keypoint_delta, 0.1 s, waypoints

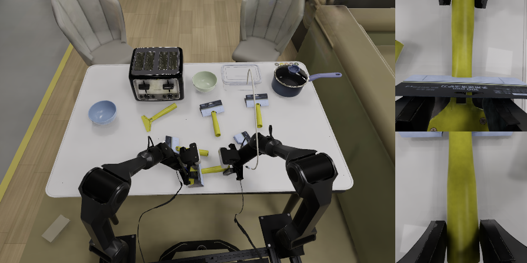R 119 881 379, -48 88 -6, -14 -1 99, 27. L -7 862 364, 55 83 6, 14 -2 -99, 40. Camera 906, 0 84 54, 100 0 0

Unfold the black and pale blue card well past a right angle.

R498496497488490505496494451 L505494500505497504507495496
